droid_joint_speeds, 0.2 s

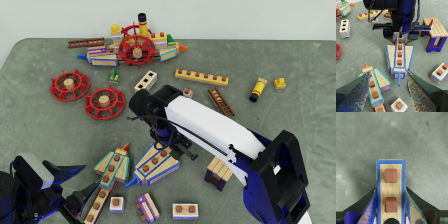R joints 44 129 113 -72 13 90, 351 -24 59, 15 -16 -98, -72 -70 0, 31. L joints -31 32 36 -32 8 6, 205 151 207, 65 -57 -50, -66 -75 0, 45. Camera 5 -8 708, 58 0 -81, 1 -100 0

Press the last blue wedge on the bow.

[0.00, 0.01, -0.08, 0.10, 0.02, 0.00, 1.00, 0.00, 0.00, -0.01, -0.01, -0.01, 0.00, 0.47]
